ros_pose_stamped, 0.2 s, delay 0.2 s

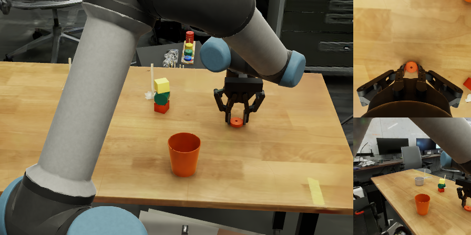R 628 -188 21, 0 0 -100, -8 100 0, 33. Camera -432 -143 757, 81 9 -58, 11 -99 0
pose: {position: {x: 0.6278, y: -0.1882, z: 0.0212}, orientation: {x: -0.039, y: 0.999, z: 0.001, w: 0.000}}
gripper: {position: 0.0332}

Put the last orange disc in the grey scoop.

pose: {position: {x: 0.6269, y: -0.1883, z: 0.0271}, orientation: {x: -0.039, y: 0.999, z: 0.001, w: 0.000}}
gripper: {position: 0.0003}
